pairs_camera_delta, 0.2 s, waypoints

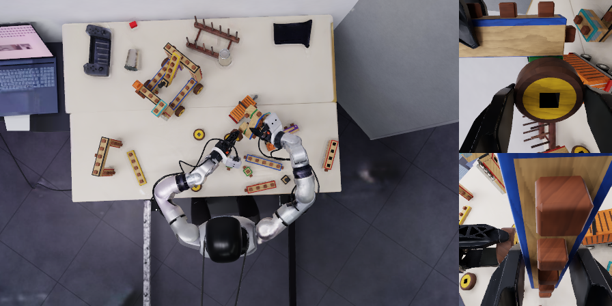R 95 -100 1266, -74 -40 54, 64 -66 40, 31. L 25 -65 1308, 63 -66 40, -16 39 90, 51. Camera 1505, 0 -5 -100

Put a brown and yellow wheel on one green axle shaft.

R: rotation rx=+0.0 ry=+0.0 rz=-0.1 grip=-31 | L: position x=+2 y=-2 z=+3 rotation rx=-0.4 ry=+0.4 rz=+0.1 grip=-41
